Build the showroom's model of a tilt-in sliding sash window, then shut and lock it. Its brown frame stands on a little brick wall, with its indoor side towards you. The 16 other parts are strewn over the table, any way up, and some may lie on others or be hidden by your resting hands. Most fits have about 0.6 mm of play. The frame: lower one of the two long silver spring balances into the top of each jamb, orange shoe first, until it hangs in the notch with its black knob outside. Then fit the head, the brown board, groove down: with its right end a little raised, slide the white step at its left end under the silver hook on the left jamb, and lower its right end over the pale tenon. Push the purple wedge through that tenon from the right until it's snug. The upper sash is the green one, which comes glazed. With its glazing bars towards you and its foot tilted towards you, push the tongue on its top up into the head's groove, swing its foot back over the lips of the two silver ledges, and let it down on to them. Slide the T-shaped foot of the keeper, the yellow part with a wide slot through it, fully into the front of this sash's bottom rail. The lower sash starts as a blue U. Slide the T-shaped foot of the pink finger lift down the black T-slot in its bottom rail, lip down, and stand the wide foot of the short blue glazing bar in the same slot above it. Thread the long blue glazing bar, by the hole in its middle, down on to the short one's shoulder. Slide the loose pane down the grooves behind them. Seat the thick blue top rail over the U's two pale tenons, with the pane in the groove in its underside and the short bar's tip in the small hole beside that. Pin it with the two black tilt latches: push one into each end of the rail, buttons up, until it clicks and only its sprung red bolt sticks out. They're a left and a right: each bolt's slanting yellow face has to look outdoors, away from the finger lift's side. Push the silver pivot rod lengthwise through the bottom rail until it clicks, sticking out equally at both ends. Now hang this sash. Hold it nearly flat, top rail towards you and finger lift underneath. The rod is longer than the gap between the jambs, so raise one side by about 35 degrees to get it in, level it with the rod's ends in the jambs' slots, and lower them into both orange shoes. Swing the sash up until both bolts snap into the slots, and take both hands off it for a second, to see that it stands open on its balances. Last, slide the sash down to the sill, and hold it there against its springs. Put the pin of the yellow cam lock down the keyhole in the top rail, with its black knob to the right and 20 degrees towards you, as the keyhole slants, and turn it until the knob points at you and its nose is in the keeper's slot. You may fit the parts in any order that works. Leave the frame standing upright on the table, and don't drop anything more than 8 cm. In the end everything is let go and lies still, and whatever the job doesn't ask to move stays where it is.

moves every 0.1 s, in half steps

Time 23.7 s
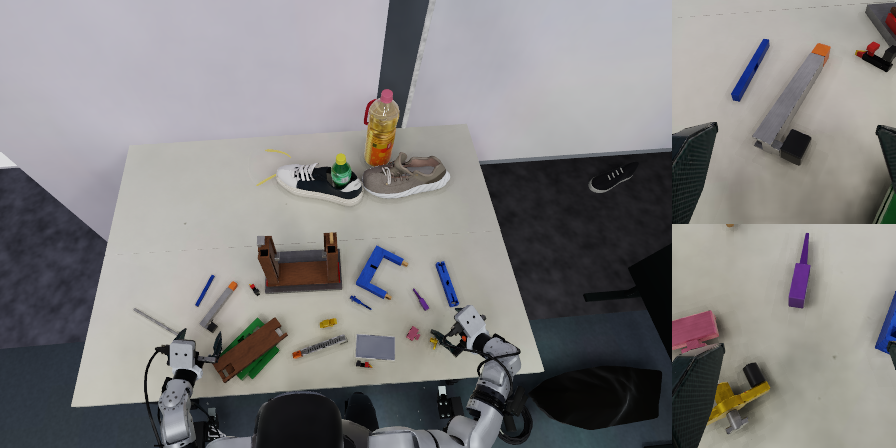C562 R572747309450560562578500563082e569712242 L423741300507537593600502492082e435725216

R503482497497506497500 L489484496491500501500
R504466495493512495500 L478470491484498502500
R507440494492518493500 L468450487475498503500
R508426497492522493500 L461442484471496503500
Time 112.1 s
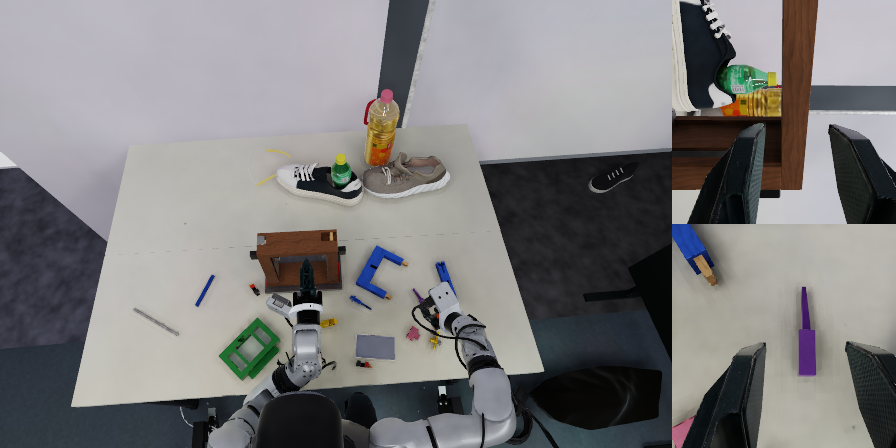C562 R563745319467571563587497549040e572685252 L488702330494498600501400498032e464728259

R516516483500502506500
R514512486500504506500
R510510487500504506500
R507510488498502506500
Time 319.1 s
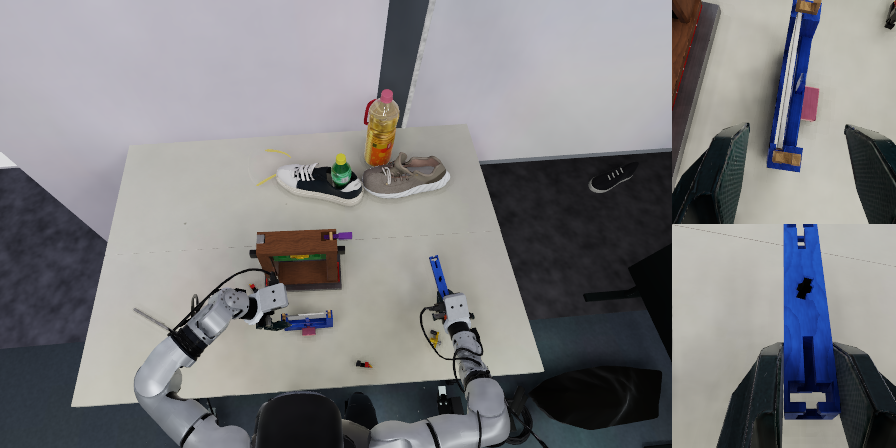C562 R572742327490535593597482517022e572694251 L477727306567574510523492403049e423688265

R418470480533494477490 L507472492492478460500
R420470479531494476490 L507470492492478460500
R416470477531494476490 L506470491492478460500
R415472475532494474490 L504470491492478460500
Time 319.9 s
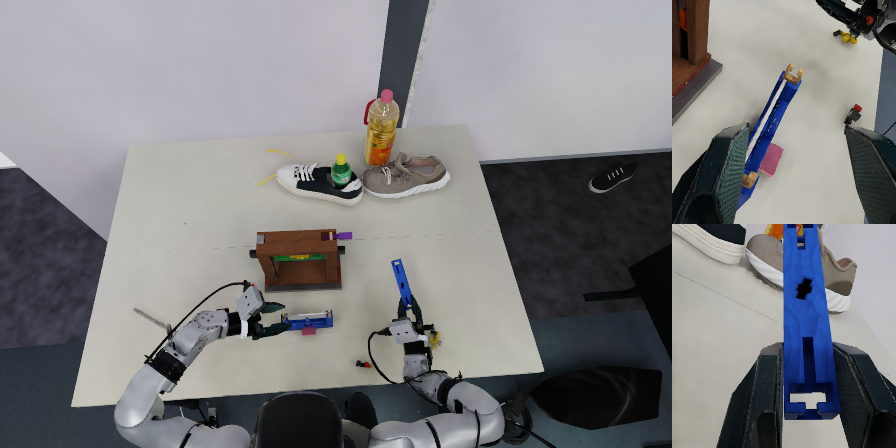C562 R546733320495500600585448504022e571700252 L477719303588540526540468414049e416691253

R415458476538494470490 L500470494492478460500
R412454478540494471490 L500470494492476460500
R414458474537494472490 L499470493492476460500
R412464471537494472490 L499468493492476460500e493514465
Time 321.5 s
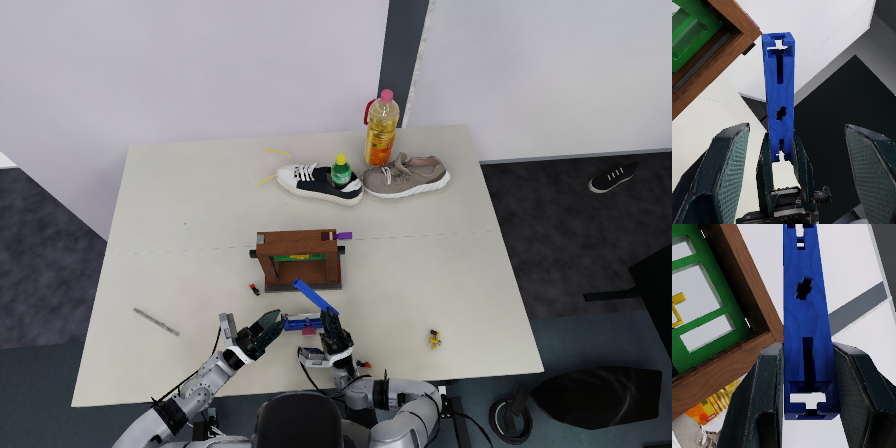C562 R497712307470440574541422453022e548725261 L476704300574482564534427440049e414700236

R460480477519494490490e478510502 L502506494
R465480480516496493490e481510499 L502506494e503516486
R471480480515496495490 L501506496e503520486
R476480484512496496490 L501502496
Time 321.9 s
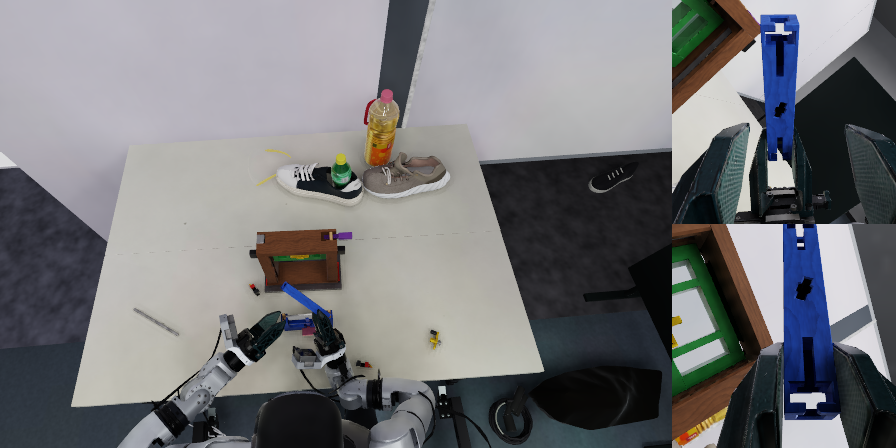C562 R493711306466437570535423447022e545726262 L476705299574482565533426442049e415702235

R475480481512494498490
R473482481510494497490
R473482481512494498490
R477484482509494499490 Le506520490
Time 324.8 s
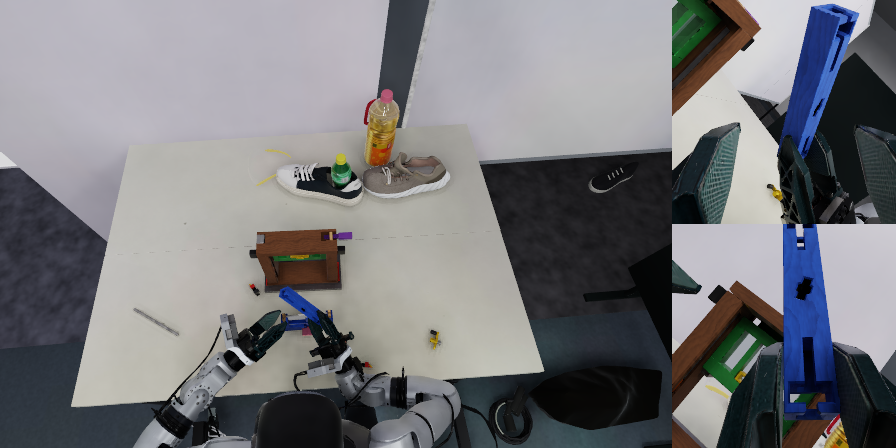C562 R491708303450452572577438513022e558717260 L477705299575482563534428439063e418710232

R510500502467472528490 L536502495519510501511
R510498502468472526490 L542506491522512500500
R512498503468474526490 L542506491522512500500
R512500503469476524490e517488485 L540506492519512501500
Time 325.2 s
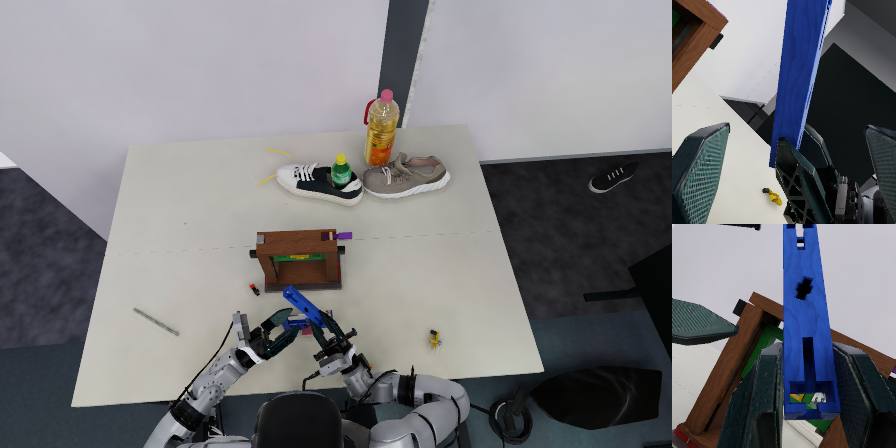C562 R492707302443457571581454537022e561714259 L484705298579474555529437428069e421715235

R509500504478484517490e512496486 L526506495513508501500
R511498504478484517490 L512504496504504500500e513518501
R511496504475480520490 L505502498
R515500506471476525490 L503498497
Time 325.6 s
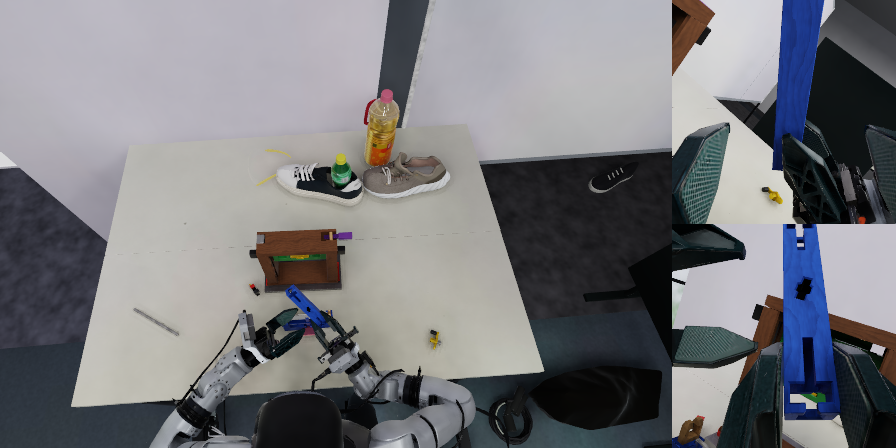C562 R493707302438461568579468553022e563712258 L486706298581473552528440425069e423718236

R515500506468474526490 L503498497
R515498506468474526490 L503498497
R515498506468474526490 L503498497
R513498505468474526490
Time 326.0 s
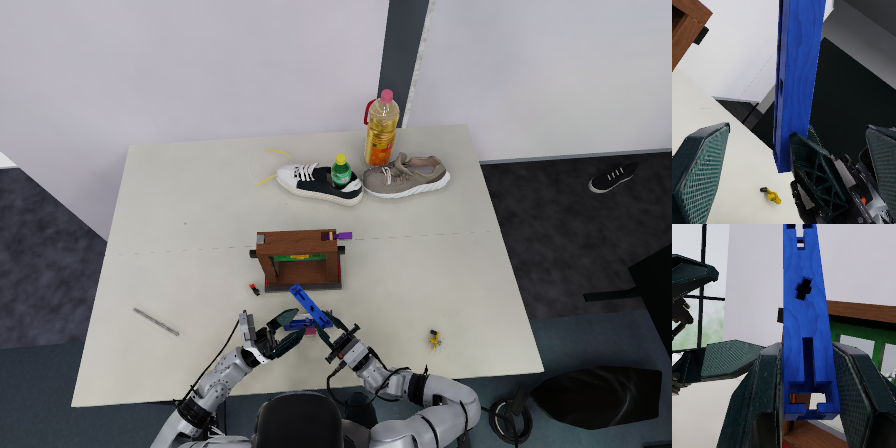C562 R494707301432464564571490570022e565710258 L486705298581472552528440425069e423718236

R515500506469476524490
R517500505469476524490
R517500507469476524490
R519498507469476524490
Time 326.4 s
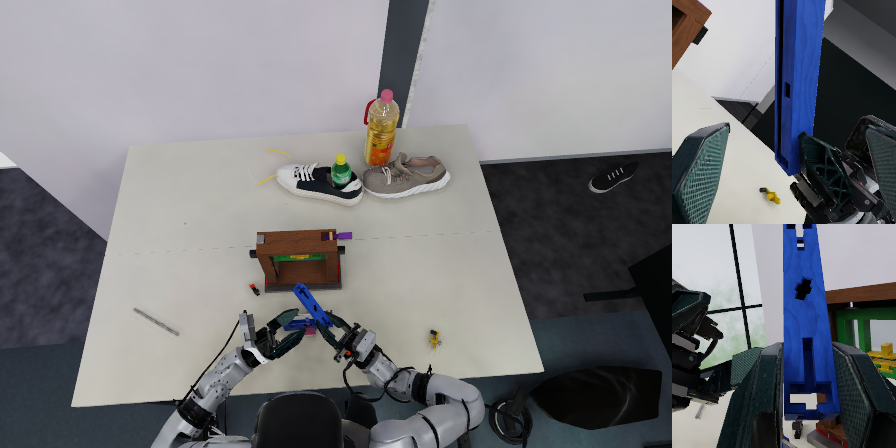C562 R495707301427465558559510580022e566707258 L486705298581472552528440425069e423718236

R518498509469478524490
R518500509469478524490
R517500507469478524490
R519500507471480523490
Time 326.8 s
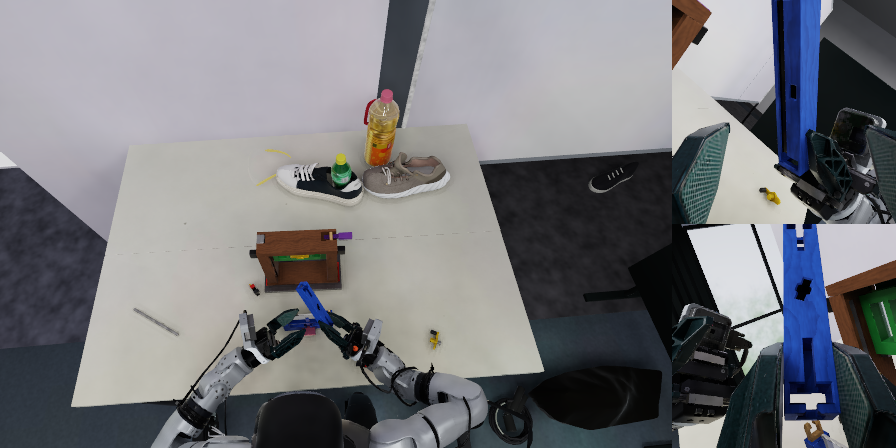C562 R496707300422464551542532585022e567705259 L486705298581472552527440425069e423718236

R516500509473482519490
R513500510482490512490
R510502508491498505490
R508500507
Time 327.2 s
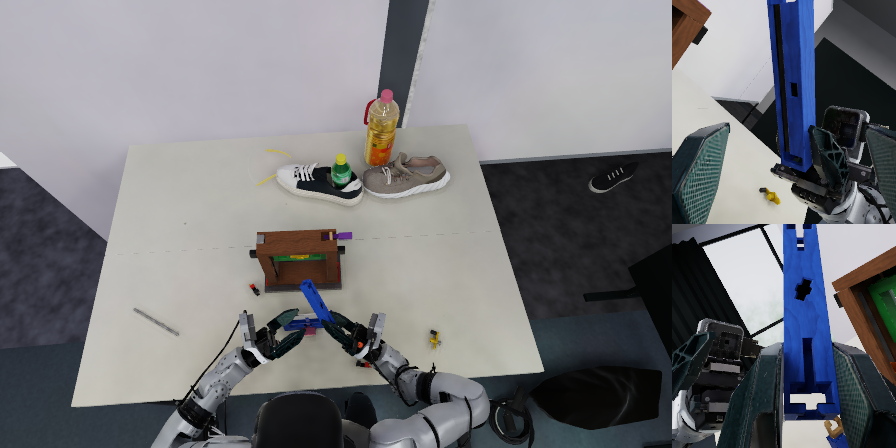C562 R497707301421463549530545584022e567703259 L486705298581472552527440425069e423718236

R506500507
R508500507
R508500507
R506500507
R505500504
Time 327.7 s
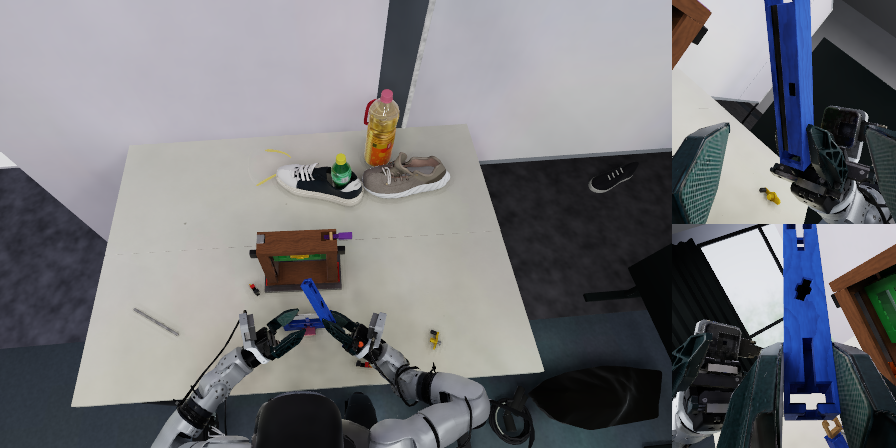C562 R497707301421463549531546583022e567703259 L486705298581472552527440425069e423718236

R503500503
hold
hold
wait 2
R499496504503494488490 L490510503497498512490
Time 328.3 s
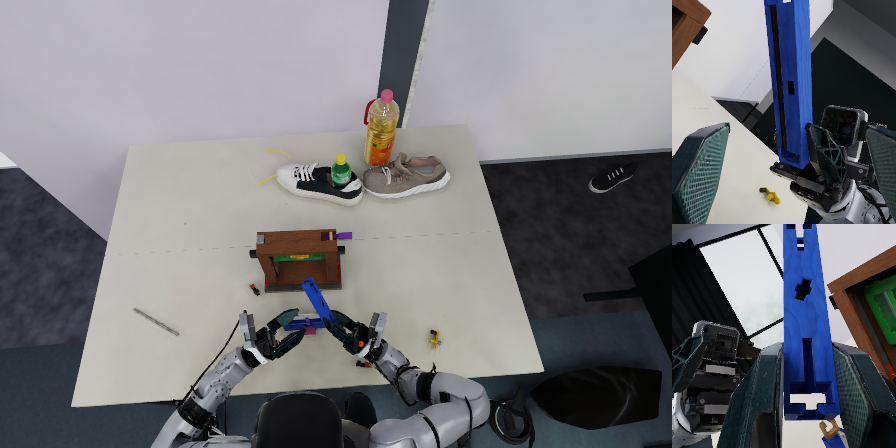C562 R498707301421463550532545583022e567703259 L486705298581472552527440425069e423718236

R497490507507486477490 L480520503493498523490
R497488507509480467490 L469526503491496533494
R497488507507476466490 L464526505488496534500
R504492510504478463490 L461528506488496536500
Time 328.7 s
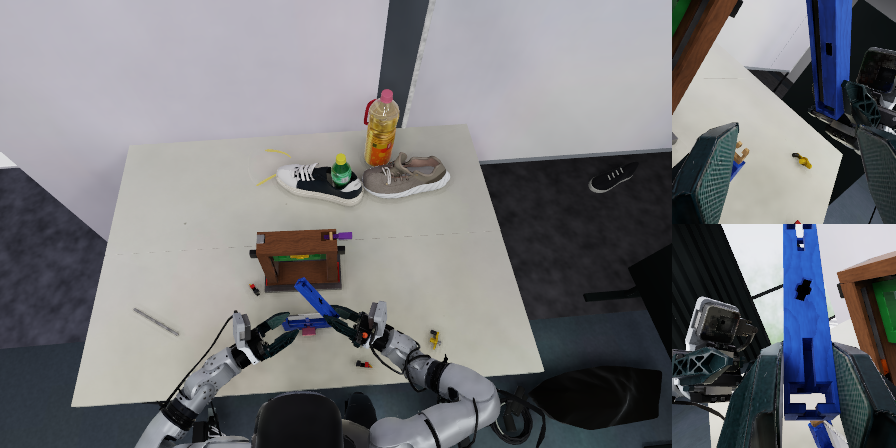C562 R498704303410477538529533590022e569693259 L481711298583494555542444429060e418710235

R510492513502480462490 L460528508488496536500
R520496521499482459490 L460530508490494537500
R526498526497482460490 L458530509489494539500
R532512543495484459490 L460528508488492534500
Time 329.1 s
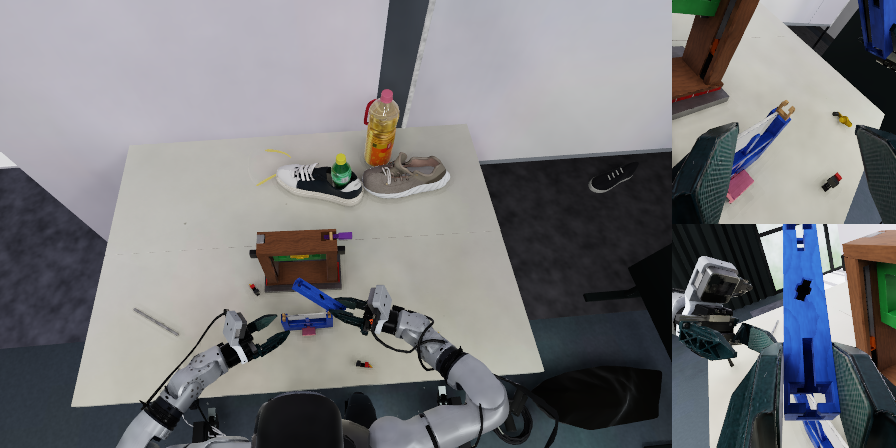C562 R501703306403500525524525594022e569685259 L474717298581518556557451433060e414701235

R535526557492486460490 L464524509490492530500e494470500
R520550558494486461490 L475512507493494517500
R504566549497486464490 L487502506497498507500
R498556536500488474490 L491498505
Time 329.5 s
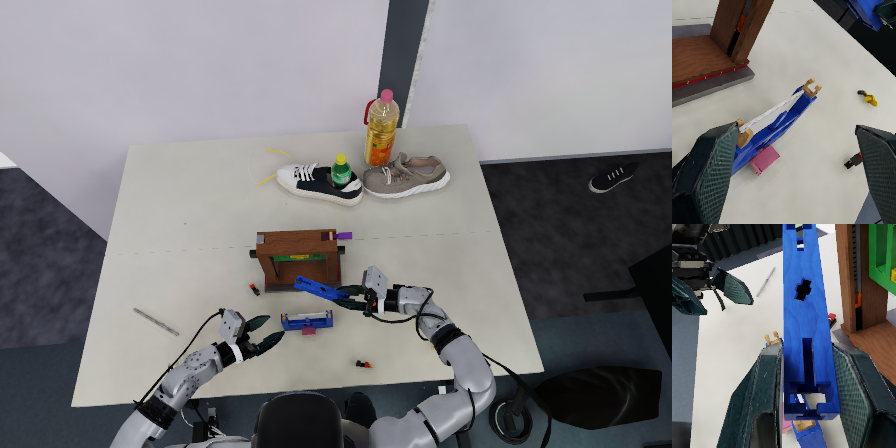C562 R502711313403519515519523596022e565686266 L471720299578528556563455436060e414698235

R488552523506486474490 L493498506
R478548513511480472490 L493496506
R469540503516474472490 L493496506
R472532500520472471490e471510529 L496496505
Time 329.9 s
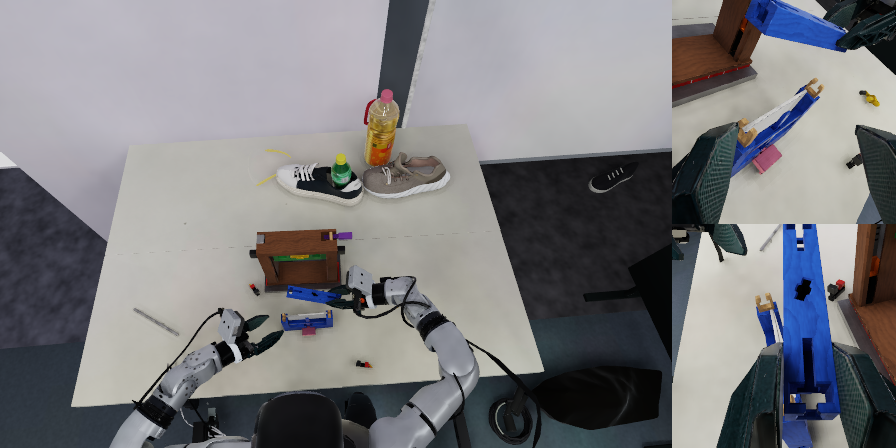C562 R498720314406533503509516598022e560689273 L471720299577529557563455437060e414698235

R475520497521474474490e477504521 L499498504
R477506497524476477490
R485504494520482482490
R489506489513486488490 Le503512497
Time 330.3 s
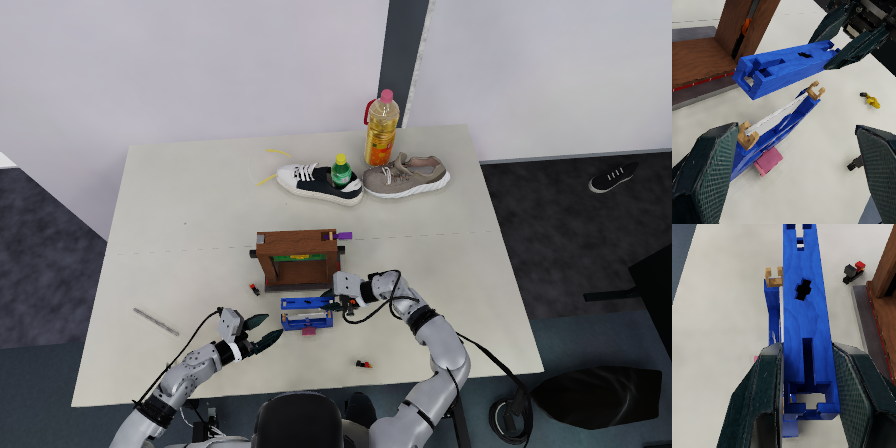C562 R494725312412548493494504600022e556689276 L470720299577528557563455437060e414698235

R493506491509492493490 Le503514497
R496502494505496498490
R498502495
R500504496
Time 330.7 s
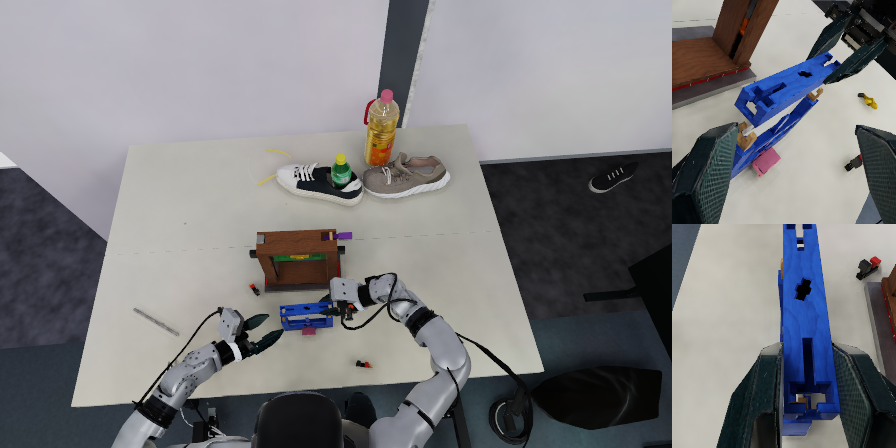C562 R494726310414549490490502600022e557690275 L471719299577528557563455437060e414699235

R500506494
R499506493
hold
hold
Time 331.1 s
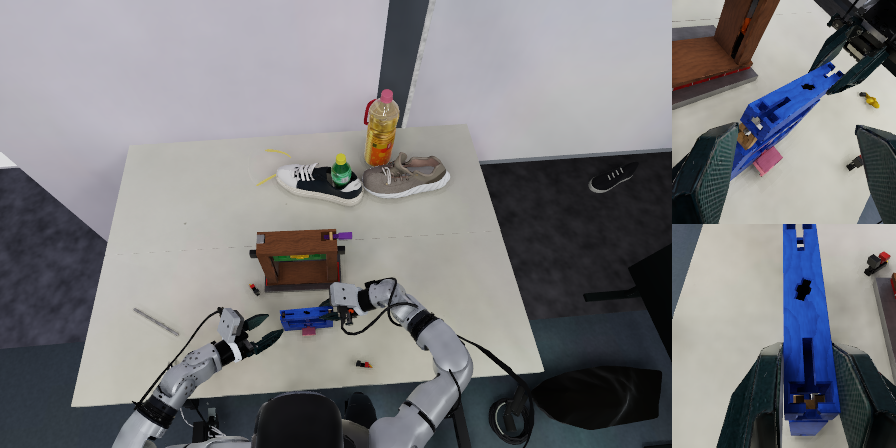C562 R494728308414549490490502599022e557690275 L470720299577528557563455437060e414699235

R500496506
R500496506
R500496506
R500496504
R499496502
R499496502
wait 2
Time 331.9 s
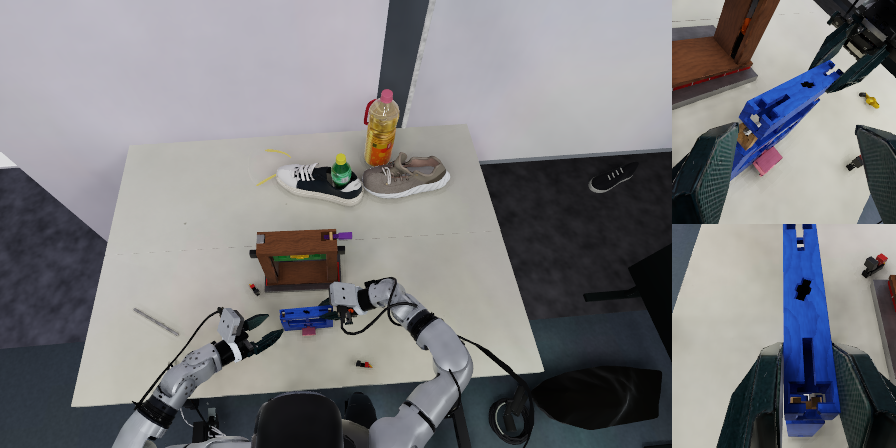C562 R493728308414549491490501600022e557690275 L470720299577528557563455437060e414699235

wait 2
R500502500
R498504499502502501490
R498504499
R496506499
R497508497
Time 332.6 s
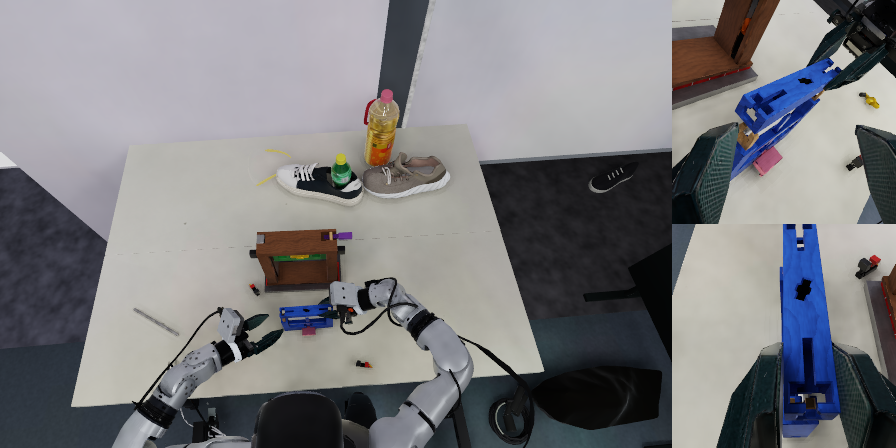C562 R493728309413549493492500600022e558690275 L470720299577528557563455437060e414699235

R499508497
R500506496
R500506496
R500506496
R500506496
R499506497
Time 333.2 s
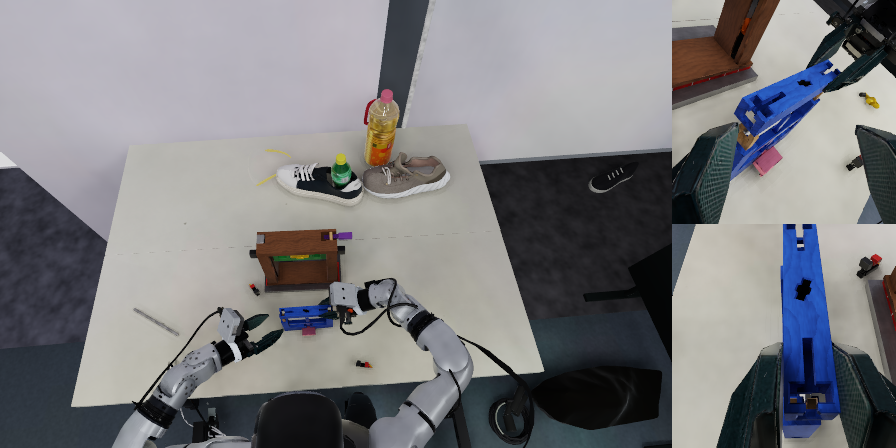C562 R493728309413549493492500600022e558690275 L470720299577528557563455437060e414699235

R501504498
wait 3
R500502500
hold
R500504500
hold
R498504499
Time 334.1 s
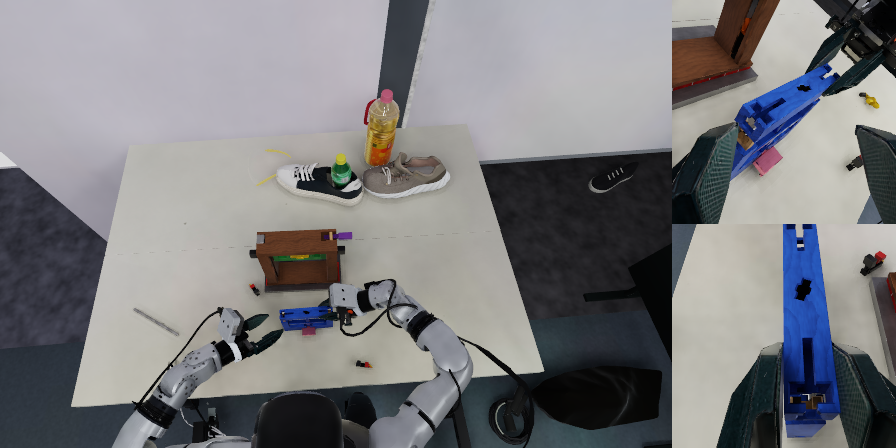C562 R493729308413549492491501600022e558691275 L470720299577528557563455437060e414699235

R498502499
R498504499501500503490
R498504499
R498504499
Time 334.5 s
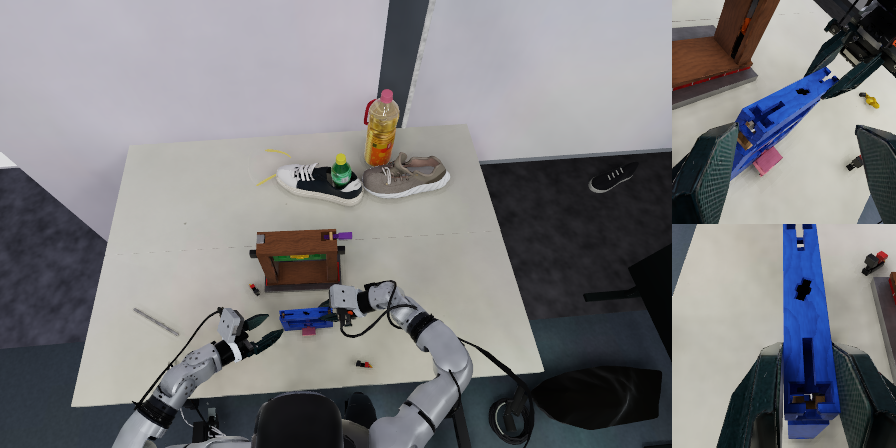C562 R493730308413549492491500600022e558691274 L470720299577528557563455437060e414699235

hold
R498502499
R498504499
R498506499
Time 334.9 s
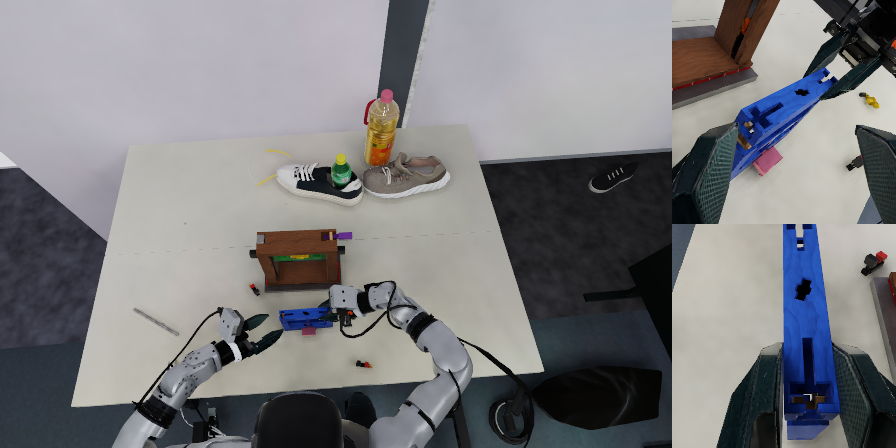C562 R493730308413548493491500600022e558691274 L470720299577528557563455437060e414699235

R498506499
R500506500
R498504499
hold
